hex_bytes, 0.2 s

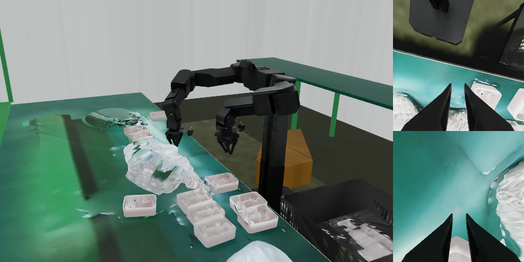R -114 727 1757, 1 100 -1, -37 0 -93, 26. L 149 655 1521, 14 99 10, 59 0 -81, 25. Camera 765, 0 34 94, 100 0 0

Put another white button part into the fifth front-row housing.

80E8058487E280D804BD5800800800800800800BDC
